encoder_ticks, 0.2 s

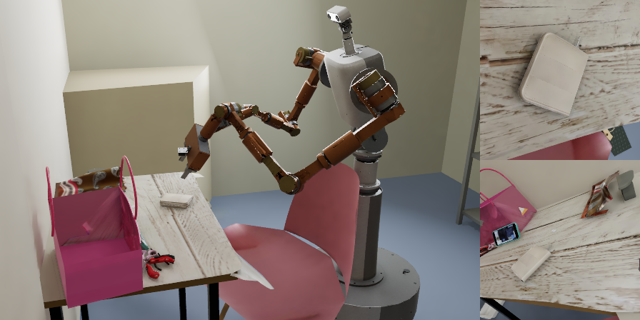R joints 122 -73 -92 -109 40 37 19, 673 -195 202, 81 57 -14, 45 -75 -48, 84. L joints 20 88 -72 -85 -23 93 -52, 793 188 175, 48 -33 -81, 5 -92 40, 84. Base. Camera 794 1919 829, -11 -93 -34, -99 12 0
3437,1219,997,811,2500,2466,2265,84,2273,3052,1229,1085,1788,3108,1451,84,0,0,2048

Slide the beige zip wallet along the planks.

3437,1219,997,811,2500,2466,2265,84,2272,3052,1238,1099,1790,3099,1461,84,0,0,2048
